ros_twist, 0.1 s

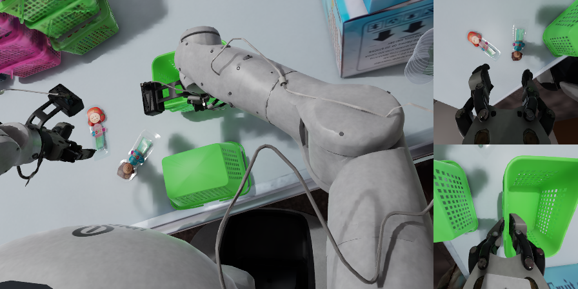R 427 109 104, 3 43 -90, 98 18 12, 8. L 298 354 196, 21 -1 -98, -54 -83 -11, 65. Camera 149 -203 878, 20 30 -93, 4 -95 -30

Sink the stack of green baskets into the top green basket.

right_twist: {linear: {x: -0.005, y: 0.001, z: -0.003}, angular: {x: 0.00, y: 0.00, z: 0.00}}
right_gripper: {position: 0.032}
left_twist: {linear: {x: 0.000, y: 0.000, z: 0.000}, angular: {x: 0.00, y: 0.00, z: 0.00}}
left_gripper: {position: 0.066}
